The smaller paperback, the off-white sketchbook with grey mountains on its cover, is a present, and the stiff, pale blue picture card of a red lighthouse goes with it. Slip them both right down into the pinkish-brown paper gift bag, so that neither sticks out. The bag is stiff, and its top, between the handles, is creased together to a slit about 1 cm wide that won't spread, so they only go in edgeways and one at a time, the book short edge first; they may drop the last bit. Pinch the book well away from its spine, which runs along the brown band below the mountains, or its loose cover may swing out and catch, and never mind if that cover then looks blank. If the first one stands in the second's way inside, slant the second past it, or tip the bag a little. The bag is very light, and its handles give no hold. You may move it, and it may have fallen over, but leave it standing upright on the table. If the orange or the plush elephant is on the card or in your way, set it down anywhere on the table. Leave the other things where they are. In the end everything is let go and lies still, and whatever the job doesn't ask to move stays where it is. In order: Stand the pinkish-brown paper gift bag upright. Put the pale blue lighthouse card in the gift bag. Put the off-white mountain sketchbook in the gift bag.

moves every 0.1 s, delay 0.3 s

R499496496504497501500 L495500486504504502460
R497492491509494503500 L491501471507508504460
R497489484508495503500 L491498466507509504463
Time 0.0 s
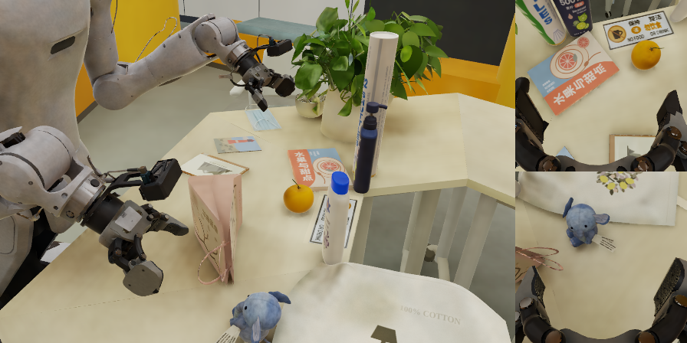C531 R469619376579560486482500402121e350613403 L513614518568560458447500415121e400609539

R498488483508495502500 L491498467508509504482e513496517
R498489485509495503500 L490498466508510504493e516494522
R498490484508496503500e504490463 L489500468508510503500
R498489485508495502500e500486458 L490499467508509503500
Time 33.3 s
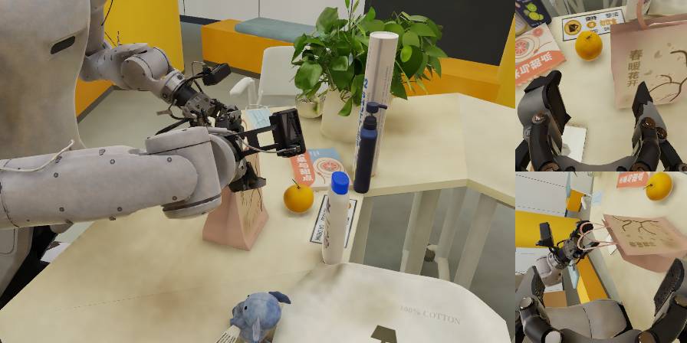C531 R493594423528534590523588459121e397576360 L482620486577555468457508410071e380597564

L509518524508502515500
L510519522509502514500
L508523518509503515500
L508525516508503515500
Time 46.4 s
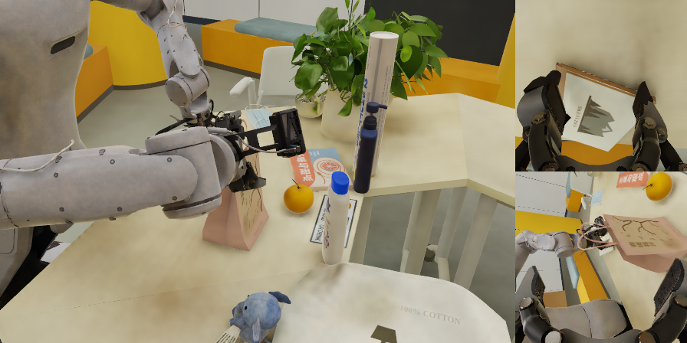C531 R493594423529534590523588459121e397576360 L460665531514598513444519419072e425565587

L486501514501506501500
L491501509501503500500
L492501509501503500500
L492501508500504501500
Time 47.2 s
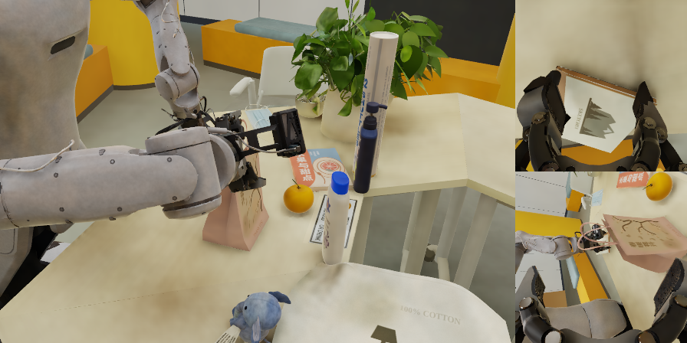C531 R493594423529534590523588459121e397576360 L454665539516598511433519428072e422556592

L494500507500503500500
L493500508501503501500
L495501506
L497501503
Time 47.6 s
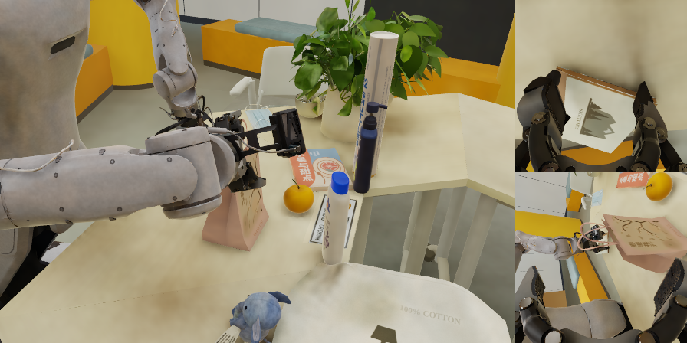C531 R493594423529534590523588459121e397576360 L452665541516598511431519430072e422554593

L498500502
L498500502
L498500502
L498501501
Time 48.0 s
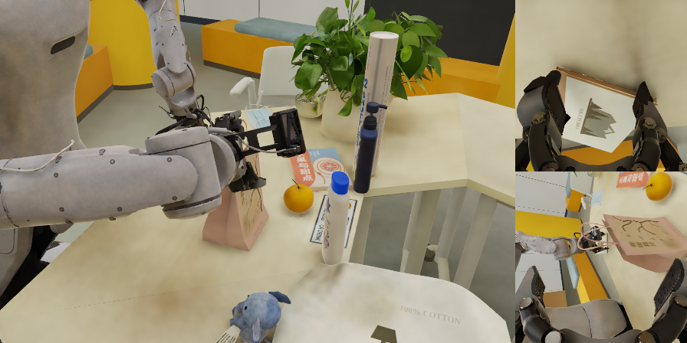C531 R493594423529534590523588459121e397576360 L451665542516598511430519432072e422553593

hold
hold
hold
hold
hold
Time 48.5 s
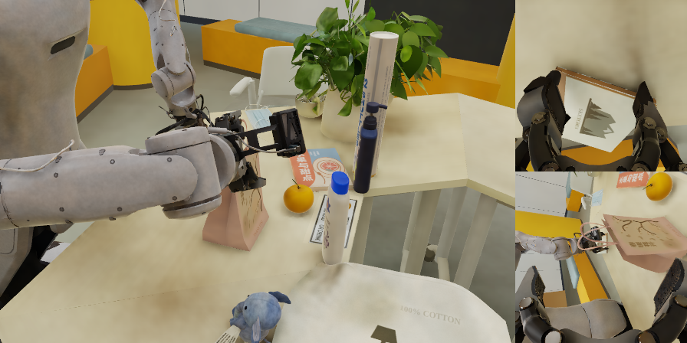C531 R493594423529534590523588459121e397576360 L451666543516598511430519432072e421552593

L501488498495495499500
L501477496490489498500
L501478501493485498500
L496486503496484500500
L491493503498483502500
L490496505500482503500
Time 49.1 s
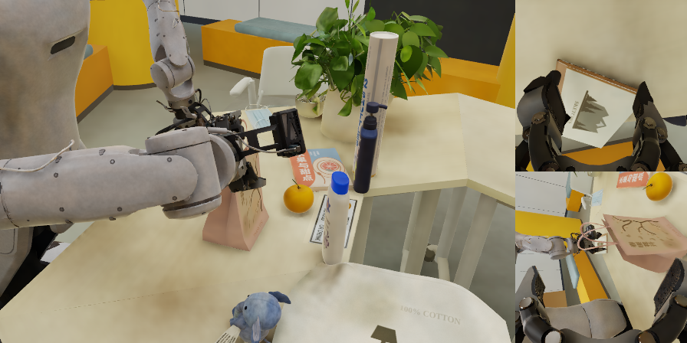C531 R493594423529534590523588459121e397576360 L450660541516599504438513423072e421546595

L489497505500482503500
L489497505500482503500
L489498505500482504500
L489498505500482504500
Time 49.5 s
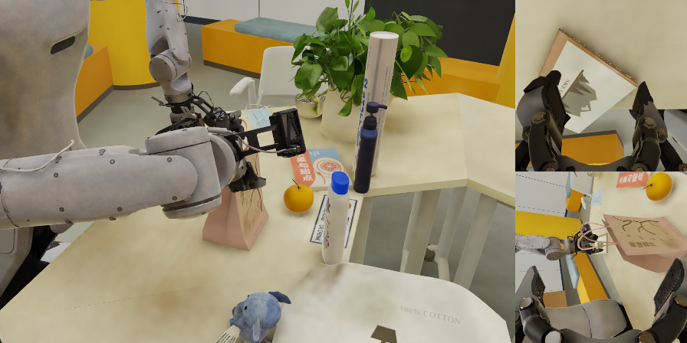C531 R493594423529534590523588459121e397576360 L446658543511599505457510410072e420541595

L490497505500482503500
L490497505500482503500
L489498507499482502500
L488499508498483501500
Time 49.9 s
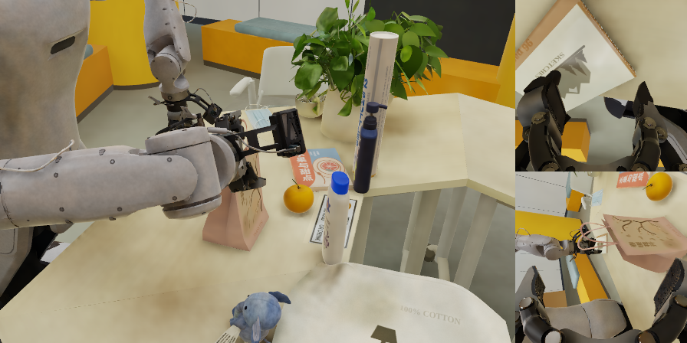C531 R493594423529534590523588459121e397576360 L440657545503600507486507401072e420539595

L486498509497484501500
L486498509496484500500
L487498511495485499483
L486498512495486498483
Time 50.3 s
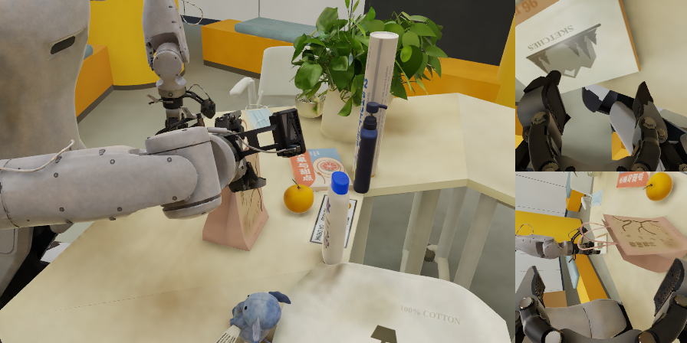C531 R493594423529534590523588459121e397576360 L436657547499600504512504401072e419534595

L486498514494486497490
L485498513493486496500
L486498516492487495500
L485499516491488494500
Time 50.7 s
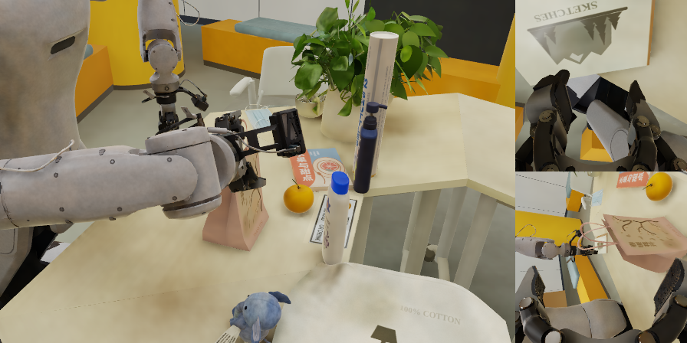C531 R493594423529534590523588459121e397576360 L432656550501600496532496405057e418526595

L485499520492488493500e505491496
L484499519491488492500e506497497
L483500519491488492500
L482500518491488493500
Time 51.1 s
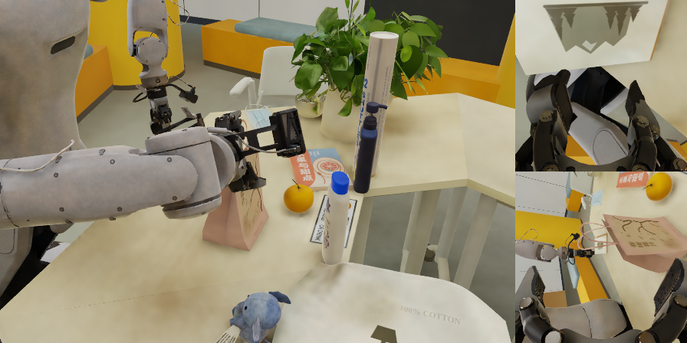C531 R493594423529534590523588459121e397576360 L427655554514597480550476417056e417519593

L483500516491489492500
L484501516491489491500
L484503514493489489500
L484504513495490488500
